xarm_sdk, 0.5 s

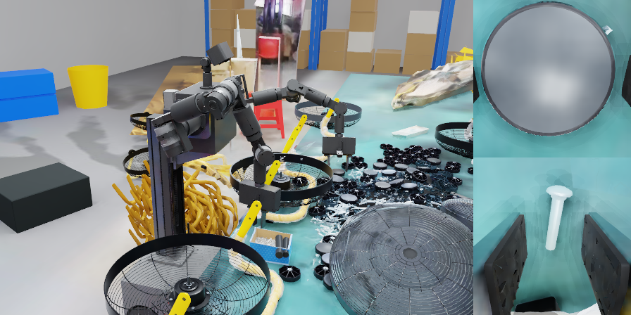R 393 -305 24, 0 2 -100, -96 26 1, 28. L 620 337 35, 6 -27 -96, -97 -24 1, 79. Base. Head 0 60. Camera 787 -1782 849, -29 89 -34, 95 31 0
right.set_servo_cartesian([393.0, -304.8, 23.8, 179.6, 0.8, -105.2])
right.set_gripper_position(278)
left.set_servo_cartesian([620.3, 336.9, 35.0, 179.5, -15.9, -75.8])
left.set_gripper_position(777)
base.move(0.0, 0.0, 0.0)
head.move(0.0, 60.3)

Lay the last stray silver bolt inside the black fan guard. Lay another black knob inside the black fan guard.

right.set_servo_cartesian([393.0, -304.5, 17.1, 179.7, 0.8, -105.3])
right.set_gripper_position(287)
left.set_servo_cartesian([621.1, 333.6, 22.2, 179.5, -15.8, -75.8])
left.set_gripper_position(769)
head.move(0.0, 60.2)
